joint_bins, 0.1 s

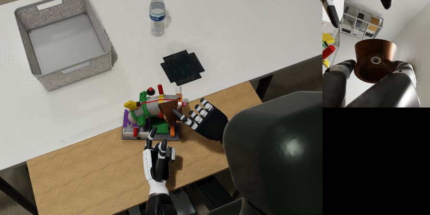R joints -29 -32 51 -22 -90 26 -21, 390 -14 277, 65 75 14, -36 14 92, 59, tips -19 33 218, -13 105 212, -21 60 145, -42 70 137, -64 81 133. L joints -4 9 -38 -34 -48 4 43, 360 36 225, 61 -32 73, 77 1 -64, 79, tips 21 64 187, 14 161 182, 26 99 132, 45 106 120, 66 117 112. Camera -4 184 1107, 44 -18 -88, -38 -93 0

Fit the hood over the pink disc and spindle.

135 135 124 130 122 126 125 34 128 128 128 128 128 128 128 128 128 128 128 128 128 128 128 128 128 128 128 128 128 128 209 128 128 128 128 128 128 128 128 128 128 128 128 128 128 128
